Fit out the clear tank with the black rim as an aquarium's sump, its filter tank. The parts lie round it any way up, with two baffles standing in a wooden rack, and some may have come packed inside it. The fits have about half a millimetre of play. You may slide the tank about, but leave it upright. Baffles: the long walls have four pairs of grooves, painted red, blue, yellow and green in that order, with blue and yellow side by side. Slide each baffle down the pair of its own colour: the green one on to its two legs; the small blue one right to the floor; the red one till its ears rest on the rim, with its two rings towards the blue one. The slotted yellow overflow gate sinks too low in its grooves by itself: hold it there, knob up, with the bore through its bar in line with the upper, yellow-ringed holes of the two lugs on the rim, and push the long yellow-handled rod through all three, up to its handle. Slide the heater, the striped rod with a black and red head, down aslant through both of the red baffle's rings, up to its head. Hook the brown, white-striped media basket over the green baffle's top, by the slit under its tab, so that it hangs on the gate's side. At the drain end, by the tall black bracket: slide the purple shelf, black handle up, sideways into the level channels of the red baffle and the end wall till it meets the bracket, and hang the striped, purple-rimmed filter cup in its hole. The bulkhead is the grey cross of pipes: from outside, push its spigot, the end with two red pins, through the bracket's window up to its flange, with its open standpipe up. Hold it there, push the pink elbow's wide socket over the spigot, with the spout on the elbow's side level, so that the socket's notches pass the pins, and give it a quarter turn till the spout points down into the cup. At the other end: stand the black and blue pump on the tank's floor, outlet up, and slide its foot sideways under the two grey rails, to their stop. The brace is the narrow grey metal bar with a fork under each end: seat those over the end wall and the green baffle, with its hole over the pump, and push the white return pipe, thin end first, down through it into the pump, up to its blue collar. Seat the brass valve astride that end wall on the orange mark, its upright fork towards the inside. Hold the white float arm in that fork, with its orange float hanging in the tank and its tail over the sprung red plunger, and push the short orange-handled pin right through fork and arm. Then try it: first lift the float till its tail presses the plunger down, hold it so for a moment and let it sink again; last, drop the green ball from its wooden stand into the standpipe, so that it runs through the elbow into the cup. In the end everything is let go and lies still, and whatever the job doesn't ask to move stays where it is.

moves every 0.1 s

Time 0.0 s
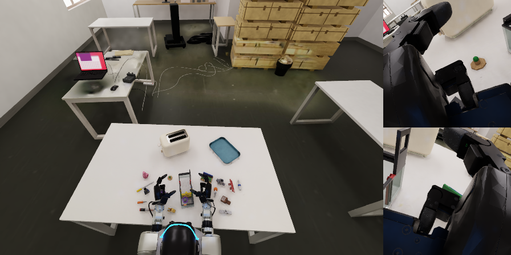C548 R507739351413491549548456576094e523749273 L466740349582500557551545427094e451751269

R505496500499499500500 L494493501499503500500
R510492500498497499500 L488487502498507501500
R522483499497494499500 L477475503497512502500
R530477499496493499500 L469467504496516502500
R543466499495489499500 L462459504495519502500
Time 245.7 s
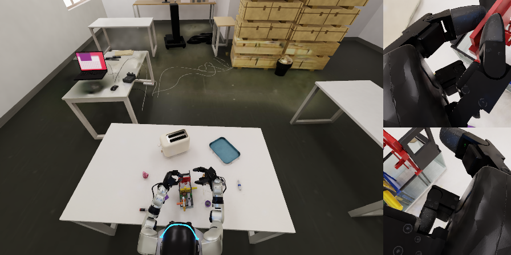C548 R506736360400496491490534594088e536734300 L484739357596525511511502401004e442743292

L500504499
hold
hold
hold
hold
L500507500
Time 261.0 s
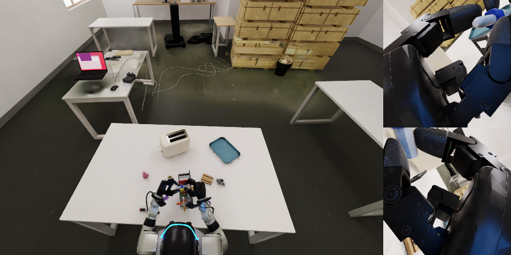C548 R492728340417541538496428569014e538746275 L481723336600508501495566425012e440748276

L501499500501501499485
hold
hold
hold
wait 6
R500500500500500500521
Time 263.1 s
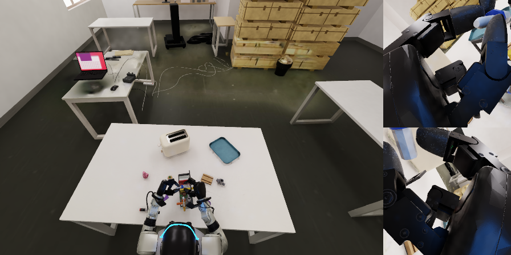C548 R492728340417541538496428569025e538746275 L481723336600507500495567425008e440748276

hold
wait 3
R504496498
R508492497
R514486496498497503500
R518484496495495506500
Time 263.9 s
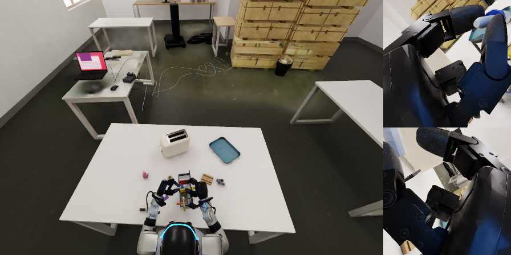C548 R495724338416540537496428569025e540746275 L481723336600507500495567425008e440748276

R520485499489488515500 L503496501498503495496
R520488503485481523500 L505493502496507489496
R520490506483478527500 L509489503492513480496
R521490507482477527500 L511488503489517475496
R519490506484479525505 L513484503488519469496
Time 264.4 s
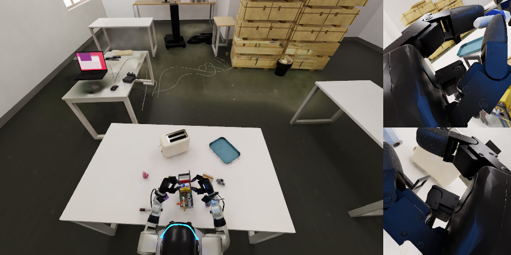C548 R502720339401514505496443582026e542744278 L484718337597482486500560420008e445749280

R517491506485481523505 L514483504486521466496
R515492505487485520505 L515489505483516471496
R513493505489486517500 L516495505482510477496
R510495504491490514500 L513501503485503489496
R508496504493492511500 L510504501489499496496
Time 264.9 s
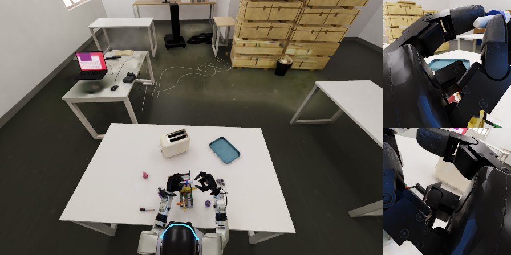C548 R507718341402488485492456589026e541743282 L488715340582445483506538408008e453749281

R505496502496495507500 L507504498493498502496
R503497502498497503500 L507504498495497503496
R501497501 L507502497497499503496
R501497501 L505501498
R501497501 L505500497
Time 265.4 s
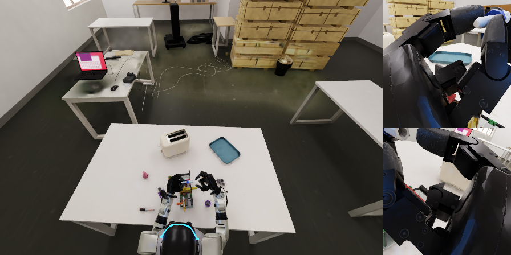C548 R507718341403484483491458590026e541743283 L489716341583446490509532406008e453750279

R501497501 L504501497
R501498501 L504500497
L504501498
L503500498
L502500499
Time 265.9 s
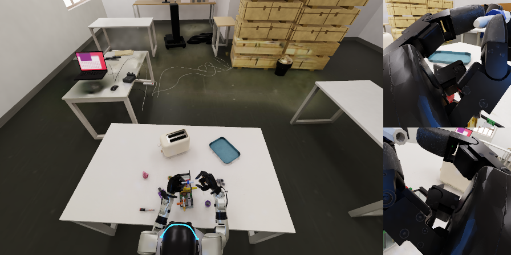C548 R508717342403483482491458590026e541743283 L490716340584446489508532406008e453750279

hold
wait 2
R495500499497500500500
R491499499494500500500
R488498498493499500500
R489500498494498499500
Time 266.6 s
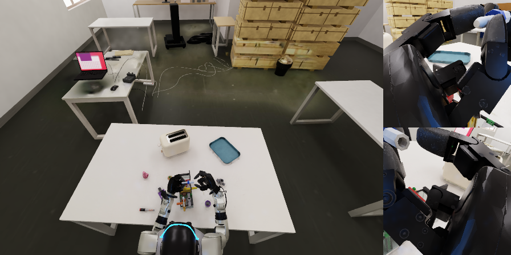C548 R505716342403482483490463593026e541743283 L490716340584446489508532406008e453750279

R490500498496499499500
R490499498
R490498497
R491499497
R493499498
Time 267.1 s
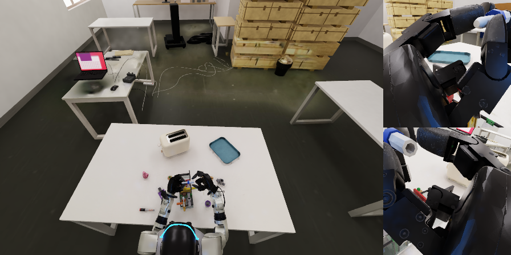C548 R502716341403482483490466594026e541743283 L490716340584446489508532406008e453750279

R496500499
R497500499499499500471
R498500499500499500471
R498500499500499500482
R498499499500500500489
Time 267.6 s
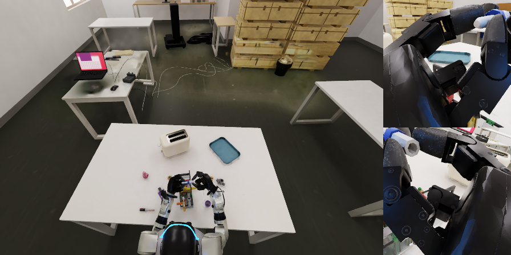C548 R502716341403482483489467594014e540743284 L490716340584446489508532406008e453750279

R498499499500500500489
R498499499500500500489
hold
hold
hold
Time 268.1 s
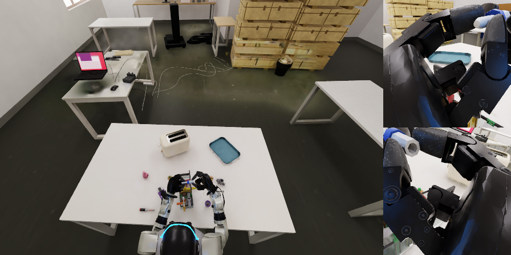C548 R502716341403482483490467594014e540743284 L490716340584446489509533406008e453750279

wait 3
L500501500500500500523
L500501500500500500523
L500501500500500500516
R502501501 L498500501500499500511
R502501501 L498500501500499500509
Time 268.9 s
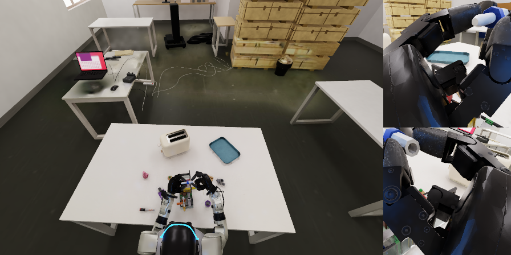C548 R501716341403482482489467594014e540743284 L491716340584447488507532406018e453750279

R502501501 L498500501500499500507
R502501501 L499500500500499500506
R502501501 L499500500500499500506
L499500500500500500505
L500499500501500500505
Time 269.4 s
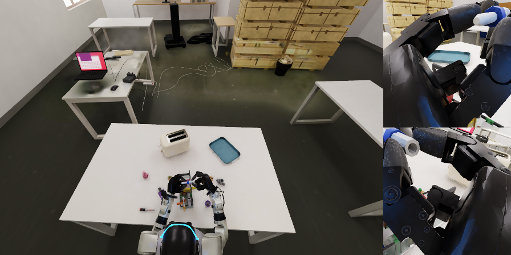C548 R501716341403482483490467594014e540743284 L490716340584447489508532406019e453750279

L500499500501500500505
L500499500501500500505
L500500500500500500505
L500500500500500500505
L500500500500500500505
R499502497504497491490 L499495499500500500505
R498504495508495482490 L497490498500500500505
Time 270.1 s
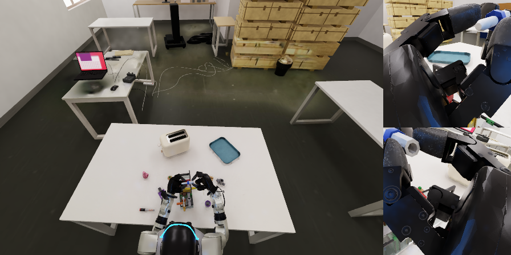C548 R502717341402488481486466593014e542742284 L490715340584447489508533406019e453750279

R496506492512492472490 L493484496499501500505
R493507490514490467490 L490481495498502500505
R493509488515489464490 L488488496493505502519
R494509488515489464490 L488498497489509504519
R495509488515490464490 L488505499486511505537
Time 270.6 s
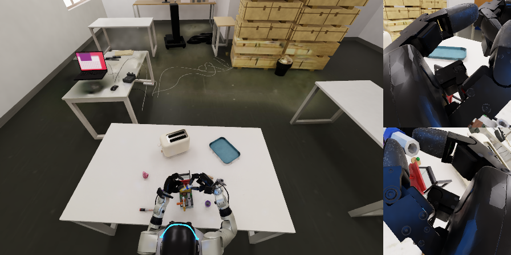C548 R500720336415542469453464581014e551733289 L486712338586450488500525403031e446749280

R494509488515490463490 L488507499485511505532
R495511489515491464490 L484512499480515508528
R495513490515491464490 L480518498475518510519
R497514492514492468490 L476525498471520511515
R497515493512493470490 L476530498470521510511
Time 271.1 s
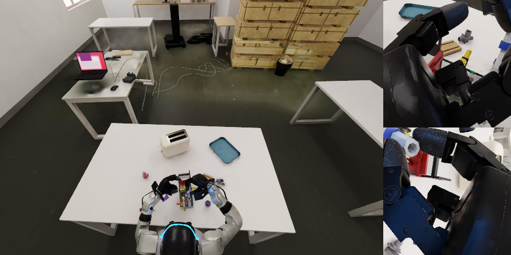C548 R498725331455585472425481564014e555722295 L479720338590460480475491404056e434744283

R498517495510494475490 L479530500475517508527
R499519496510496478490 L482526501479513505525
R500519499508497484490 L486520501486508503529
R500517501507499488490 L489515500489506503523
R501509503504500494490 L492507501494502501517
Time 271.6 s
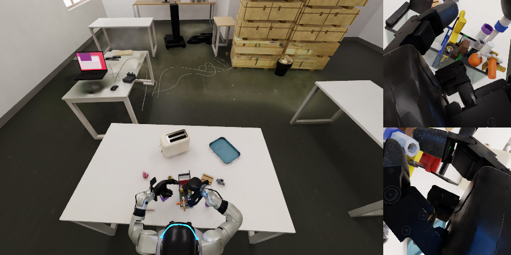C548 R497733328482596478418498557014e555719298 L474730338589462474460465415082e427739286

R500502503503501498490 L494502502497500501511
R500497504 L495499502500499500508
R500496505 L495498502500499500507
R500496505 L495498503500498500506
R500496505 L495498503500498500505
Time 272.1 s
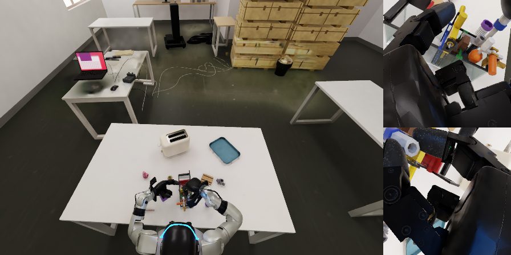C548 R497734328484596479417498556014e555719298 L474731338589463474460463416087e426738286

R500496504 L496497503500498499505
R500497503 L497498502500499499505
R500498502 L499498501500500499505
hold
hold
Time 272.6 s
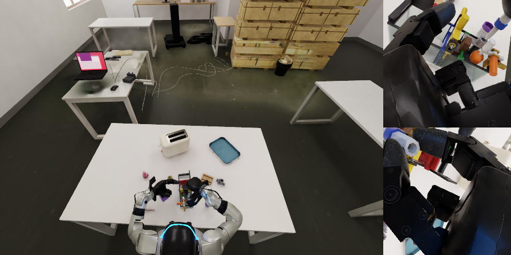C548 R497733329483597481418497557014e555719298 L473730338589462475460463416088e426738286

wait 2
R500500501501500499490
R500501501501500498490
R500503501
R501506500500500497490
R501508500
R500509500
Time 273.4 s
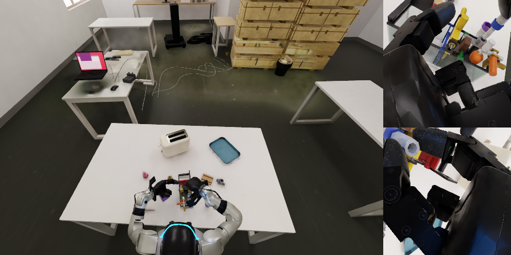C548 R497734330485597482418498558014e554719298 L473730338589462475460463416088e426738286

R500509500
R500509500
R500506499
R500504500
R500502500
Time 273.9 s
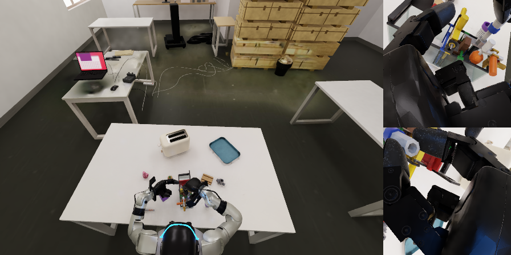C548 R497736330486597482418499557014e554720298 L473730338589462475460464416088e426738286

R500502500
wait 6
R500505500
R500509500
R500511500501499500490
R500509500
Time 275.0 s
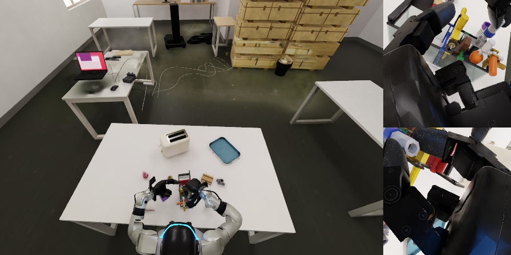C548 R497739330486597482418498557014e554721297 L473730338589462475460464416088e426738286

R500506500
R500506500
R500507500
R500508500
R500505500
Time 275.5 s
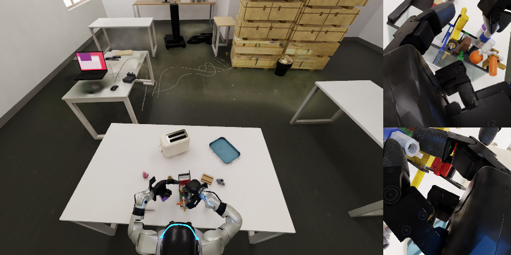C548 R497742330486597483418498557014e554722296 L473730338589462475460463416088e426738286

R500502500
hold
hold
R500501500500500500517
R500501500500500500517
R500501499500500500513
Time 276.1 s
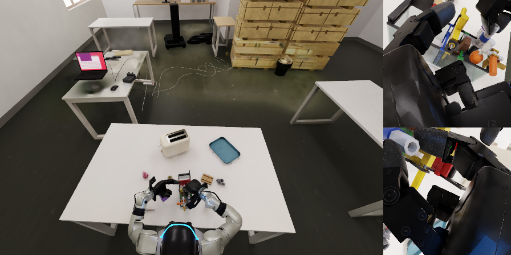C548 R497743330486598483418498557018e554723296 L473730338589462475460463416088e426738286

R500499499500500500509
R499499499500500500507
R499499499501500500506
R499499499501500500505
R500499499500499500505
